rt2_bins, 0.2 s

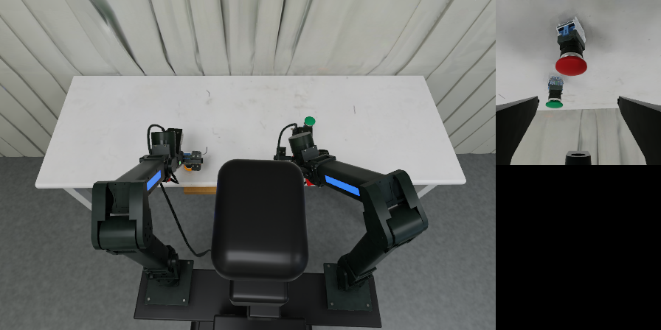R 382 -129 129, 65 -2 -76, 4 100 1, 84. L 364 261 116, 58 -2 -82, 4 100 0, 84. Camera -125 40 974, 48 0 -88, 2 -100 2

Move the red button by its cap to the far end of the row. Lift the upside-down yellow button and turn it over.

0 129 130 125 128 129 128 0 130 128 126 129 131 128 0
